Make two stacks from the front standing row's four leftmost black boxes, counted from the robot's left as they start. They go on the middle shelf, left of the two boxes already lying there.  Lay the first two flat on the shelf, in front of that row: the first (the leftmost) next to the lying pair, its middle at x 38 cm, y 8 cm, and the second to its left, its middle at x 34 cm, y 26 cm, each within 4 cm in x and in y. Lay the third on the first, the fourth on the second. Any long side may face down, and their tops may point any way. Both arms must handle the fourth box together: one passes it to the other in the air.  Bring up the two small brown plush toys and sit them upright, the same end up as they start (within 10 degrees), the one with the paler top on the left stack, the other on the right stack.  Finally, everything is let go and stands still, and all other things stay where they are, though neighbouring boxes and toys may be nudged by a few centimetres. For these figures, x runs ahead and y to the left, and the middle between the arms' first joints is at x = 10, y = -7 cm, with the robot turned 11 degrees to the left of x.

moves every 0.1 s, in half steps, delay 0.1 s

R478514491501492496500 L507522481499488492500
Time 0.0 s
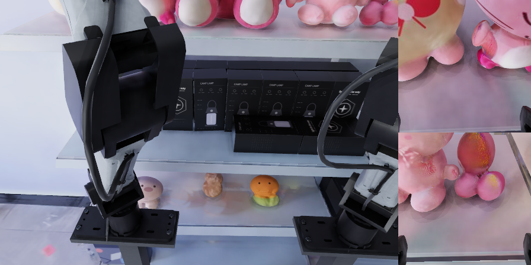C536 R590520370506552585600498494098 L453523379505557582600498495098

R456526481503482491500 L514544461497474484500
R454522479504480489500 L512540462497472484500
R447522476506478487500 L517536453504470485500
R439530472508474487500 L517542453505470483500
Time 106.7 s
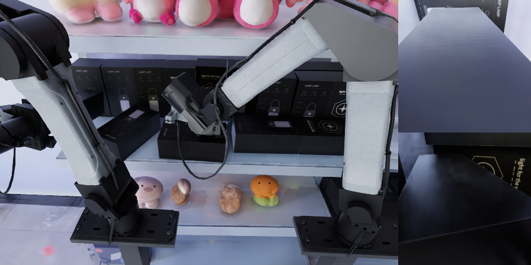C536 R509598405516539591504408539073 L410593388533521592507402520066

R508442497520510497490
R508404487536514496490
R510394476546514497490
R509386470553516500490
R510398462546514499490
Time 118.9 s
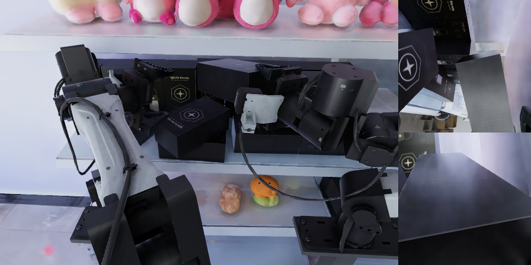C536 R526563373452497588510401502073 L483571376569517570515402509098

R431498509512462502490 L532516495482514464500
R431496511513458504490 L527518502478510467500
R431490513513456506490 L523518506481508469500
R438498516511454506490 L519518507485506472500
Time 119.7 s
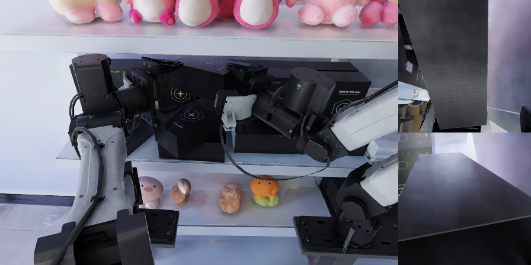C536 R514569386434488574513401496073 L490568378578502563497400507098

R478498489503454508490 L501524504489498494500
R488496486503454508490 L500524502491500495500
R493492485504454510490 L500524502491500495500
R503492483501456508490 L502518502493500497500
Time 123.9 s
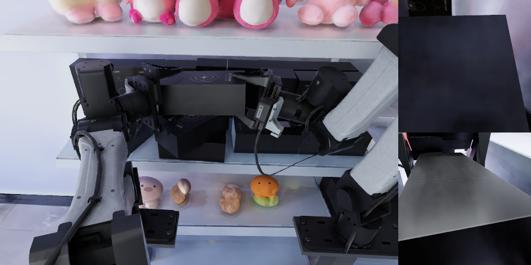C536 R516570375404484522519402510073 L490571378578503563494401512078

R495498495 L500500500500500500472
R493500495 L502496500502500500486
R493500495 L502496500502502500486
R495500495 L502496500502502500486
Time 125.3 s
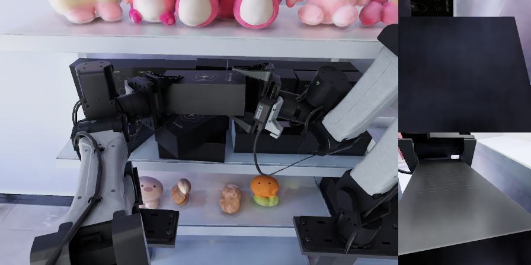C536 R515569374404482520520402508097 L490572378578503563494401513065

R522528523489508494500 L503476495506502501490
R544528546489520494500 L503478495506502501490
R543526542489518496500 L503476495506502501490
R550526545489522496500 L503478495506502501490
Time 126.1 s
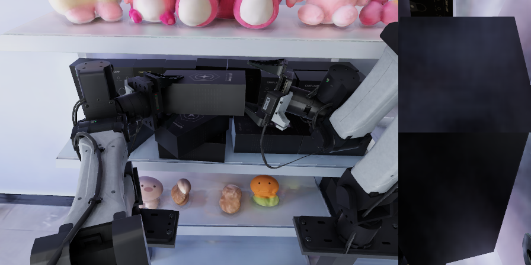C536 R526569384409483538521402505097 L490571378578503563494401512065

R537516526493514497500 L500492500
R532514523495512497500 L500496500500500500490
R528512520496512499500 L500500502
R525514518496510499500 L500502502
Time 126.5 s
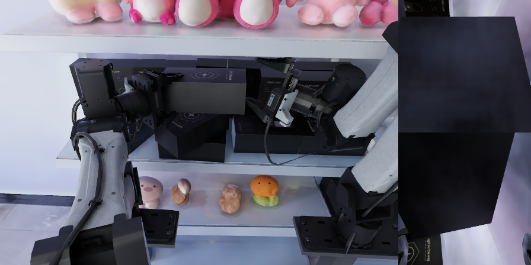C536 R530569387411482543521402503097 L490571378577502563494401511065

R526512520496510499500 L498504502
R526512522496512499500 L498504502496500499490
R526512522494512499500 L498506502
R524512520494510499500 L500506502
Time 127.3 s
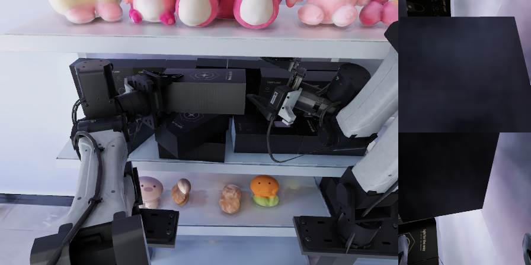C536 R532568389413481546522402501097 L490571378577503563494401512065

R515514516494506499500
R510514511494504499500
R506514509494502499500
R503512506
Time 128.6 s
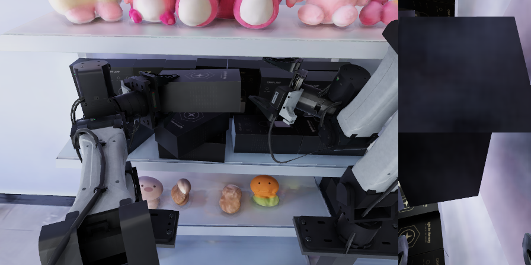C536 R534570391414483549521402504097 L485574382572506570492402517065

L443502536499470506490
R484486517495506509500 L435502537499466504490
R469474535489514518500 L433502535499466504490
R446476531476516524500 L431504534497466505490
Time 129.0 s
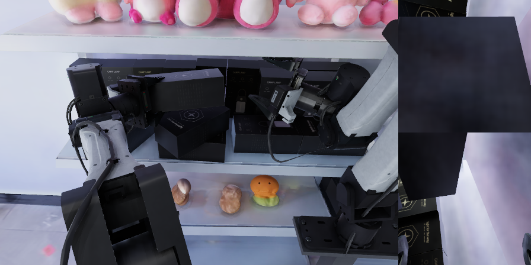C536 R532568392415482550524403505097 L476577388559510580488403520065

R436486521466518528500 L428510532495468505490
R433492501462518528500 L428508530497468507490
R434488493462520530500 L430504528497468509490
R459486497472520525500 L450496518501478508490
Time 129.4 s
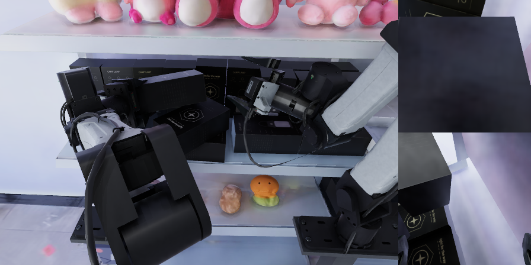C536 R518570391418485555533409524097 L464582392543516589483405525065

R466488489470522525500 L446496519501478508490
R460490478464520526500 L439496522501476508490
R468486479473516523500 L450494518501480508490
R475488474470518525500 L446498517499478508490
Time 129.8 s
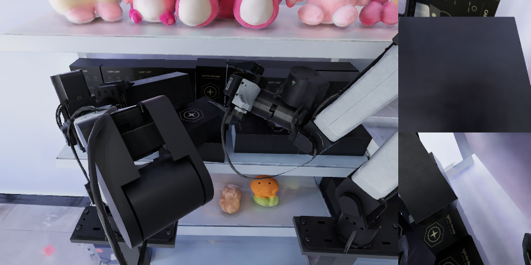C536 R509572387422489561541417538097 L456586395532520593480406528065

R470494462466518526500 L438498518499476508490
R476492465472514525500 L446494517499480508490
R482498464470516525500 L438500516497476509490
R481508457463516524500 L432500517500474510490
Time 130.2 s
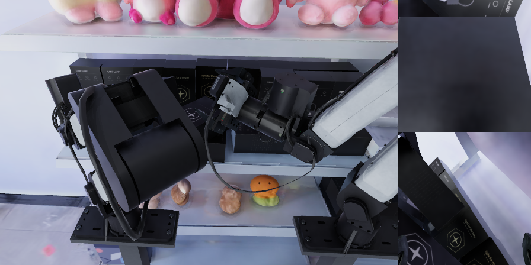C536 R503573380425492566550428548097 L448590397521525594476408530065

R481508457467512522500 L434498517500476510490
R490520465468514517500 L445514509497478505490
R491536469466516514500 L456526501494480501490
R486552464463514510500 L461536494493480497490
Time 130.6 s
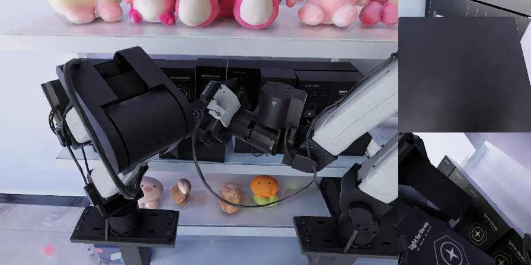C536 R499578372427500568555440558097 L439594399508529595474408530065

R489568467463516508500 L480544491495488497490
R493572471463518508500 L498550488497496496490
R497570472465518508500 L512552488497502494490
R500570478467518509500 L512538488495502495534
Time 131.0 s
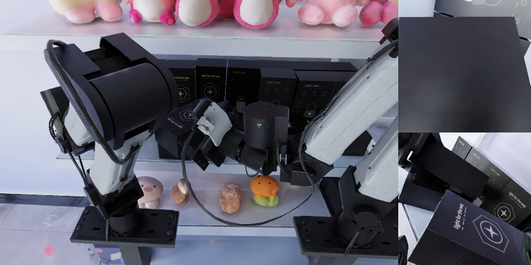C536 R496591366431513571557451565097 L435598399503528596474408528065

R503576479469516507500 L514534486493502493534
R503580481469516507500 L514528486493502493521
R501552484477512508500 L514530486493500493500
R506552485477512508500 L514530486493502493500
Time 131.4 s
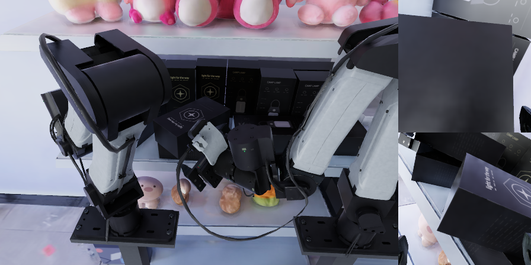C536 R496604364436525572561460568097 L435598399503527596474407527097

R506558485477510508500 L514530486493502493500
R509578482474510504500 L514530488493502493500
R508562485480508503500 L514530488493502493500
R510562484480508503500 L519528483491504493500
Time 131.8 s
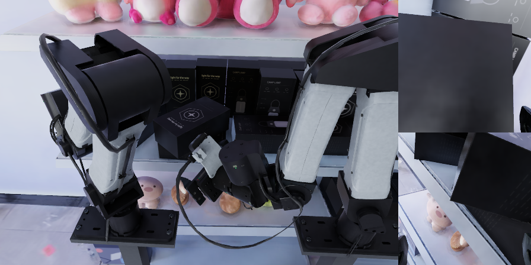C536 R497616362440534572564467569097 L436598399503527596474407527097

R512566484480510503500 L524524476490506491500
R513580482478510500500 L528520473490508491500
R511560482482508503500 L523518478493508493500
R510556496485512505500 L517510481495506493500
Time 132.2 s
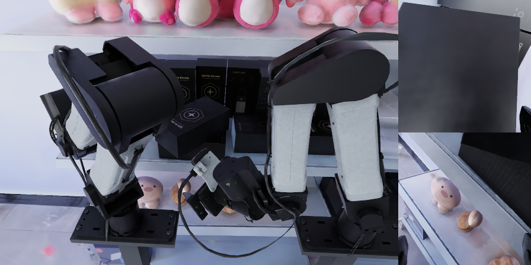C536 R500628360444543570567473570097 L438599397506529595473408530097

R511562508487518504500 L512502484495504495500
R517578517486522500500 L506492485495504497500
R517556516490518500500 L503492491
R513552528494522503500 L501490492498502500500
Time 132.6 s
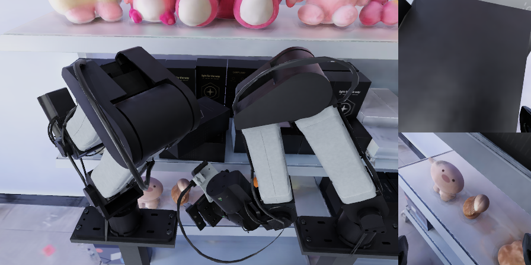C536 R500639361449549571571478567097 L440599394509532594470410533098

R506556536497526507500 L502490488498502500500
R509572543499530504500 L501490484498502498500
R515550530500524502500 L498488490
R513546532503524504500 L499488492498502502500
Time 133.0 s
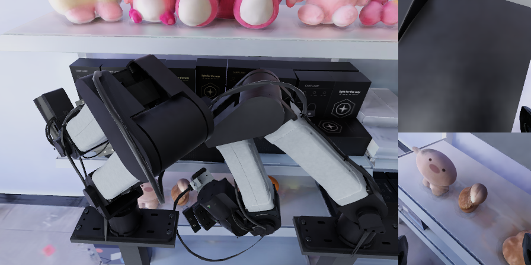C536 R499650367456549575579480559097 L441599391511533594467412535098

R508552535505526505500 L500488490498502502500
R509570543507530503500 L500488486496502503500
R515550530506524501500 L496488490
R512546535507524505500 L496488490499502506500
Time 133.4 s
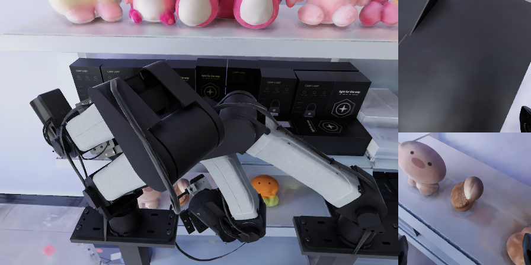C536 R498660372464547580585482549097 L442601388513537592463416539098

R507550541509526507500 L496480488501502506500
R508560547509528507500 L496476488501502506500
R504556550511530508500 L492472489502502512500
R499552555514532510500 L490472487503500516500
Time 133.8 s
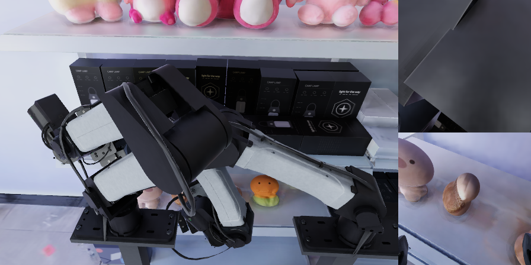C536 R495669379471542586591485538097 L444603385515541590458420543098

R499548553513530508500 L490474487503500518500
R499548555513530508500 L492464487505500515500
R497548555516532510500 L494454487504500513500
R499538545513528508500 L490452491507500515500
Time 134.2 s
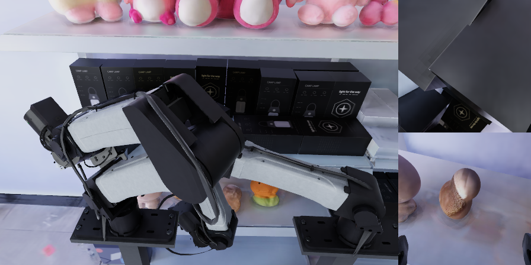C536 R490678389480534592596491525097 L445603381513543589456422544098

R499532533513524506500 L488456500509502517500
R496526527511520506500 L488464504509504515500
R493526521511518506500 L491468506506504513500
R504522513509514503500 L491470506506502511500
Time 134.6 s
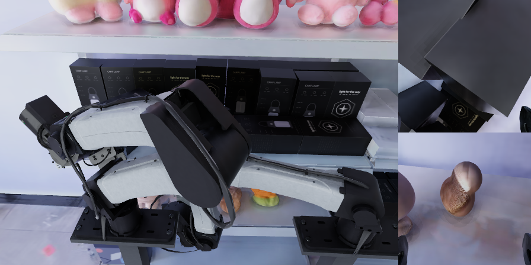C536 R485682395486528595599496515097 L445601380512542590459420543098

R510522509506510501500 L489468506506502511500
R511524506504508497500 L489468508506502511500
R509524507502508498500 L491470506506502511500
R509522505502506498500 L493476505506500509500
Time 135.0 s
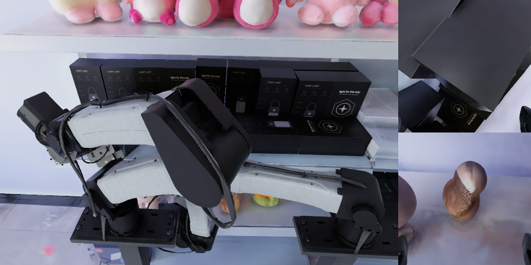C536 R483685396488525596599498513097 L444599381512541590460419543098

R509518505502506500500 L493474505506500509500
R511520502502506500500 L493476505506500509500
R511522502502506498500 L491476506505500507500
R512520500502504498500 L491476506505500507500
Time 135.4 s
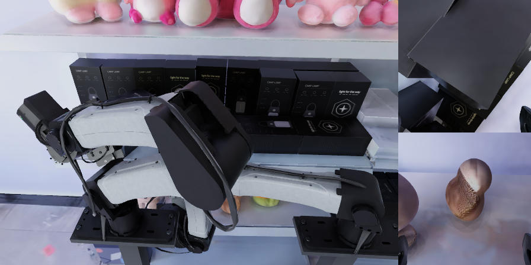C536 R481687398488524596599500512097 L444598381511541591462418542098

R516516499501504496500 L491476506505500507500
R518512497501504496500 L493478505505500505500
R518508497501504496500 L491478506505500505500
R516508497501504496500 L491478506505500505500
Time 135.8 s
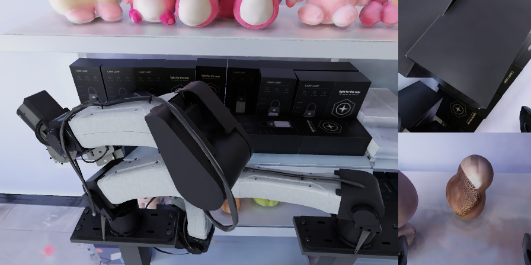C536 R481688398488524596599500512097 L444597381511540591462417541098

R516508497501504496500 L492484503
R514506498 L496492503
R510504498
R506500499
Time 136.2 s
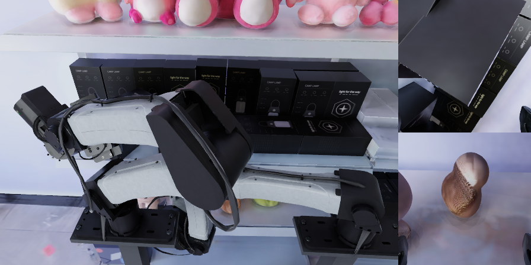C536 R483688398490524597599499510097 L443595381510539592464416540098

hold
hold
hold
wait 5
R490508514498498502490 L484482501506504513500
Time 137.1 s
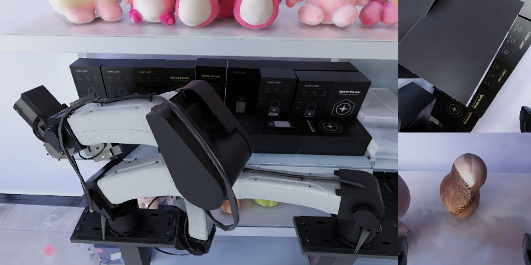C536 R483688398491524597599499510097 L443595381510539592464416540098

R479516530497496507490 L470462501512510524500
R473520543498496511495 L450464492513508532500
R471520547498496511500 L441478485511506533500
R473518547500498510500 L434490478511504533500
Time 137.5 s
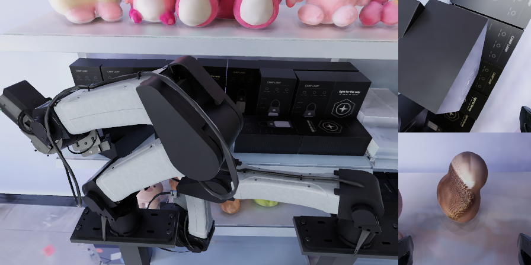C536 R482691403492523597600503508088 L434591381506536593471411536098

R473516547500500510500 L431492475511504533500
R477510532499500506500 L455492483511506529500
R479508534499500506500 L456492481511506531500
R478508538501500508500 L445490476513504530500
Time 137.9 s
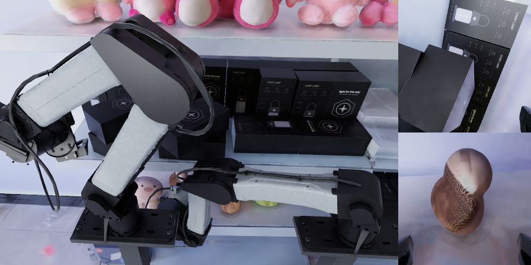C536 R481693409494522597600505505088 L424591377501534594479408534098

R481506533501500508500 L454494479512504524500
R485504519 L452496477513504528500
R483502507 L447496472515502528500
R480498503499494504500 L451496476512500524500
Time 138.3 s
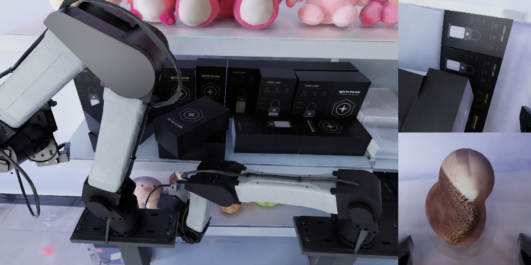C536 R481695413496521598600507503088 L413591373497530595486405529098

R480498503499494504500 L453498473513500528500
R482498503498494502500 L453500471514500526500
R484498503 L451504472514498524500
R488498500 L471500482512500522500
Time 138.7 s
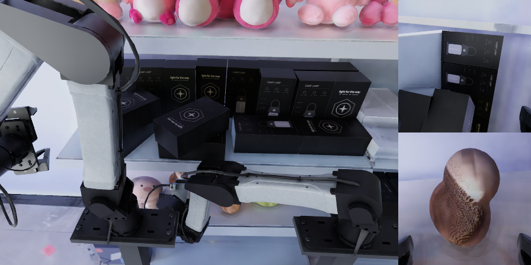C536 R480695413494522597600508504088 L404593368493525596494403525098

R492498501 L483502484509500515500
R496498501 L485508484508498509500
L485514482507496505500
L490512485506496501500
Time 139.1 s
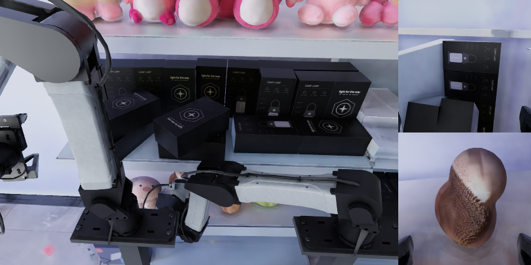C536 R479695413493522597600508506088 L400595365491523597498403523098

L492508487506498501500
L494508489506498501500
L494508489504498501500
L494508491504496501500
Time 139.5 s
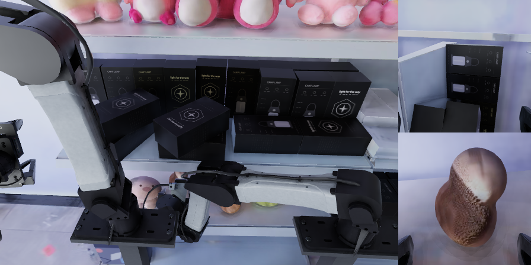C536 R479695413493522597600508506088 L399597364490522597497403522098

L492506491504496501500
L499504492506496499500
L501502496506498497500
L502498498
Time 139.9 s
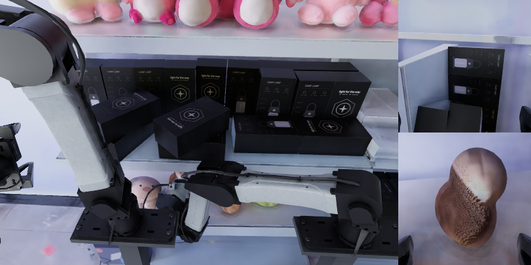C536 R479695413493522597600508506088 L398598363489522597497402522098

L502498498
L504498497
L504498499
L504498499
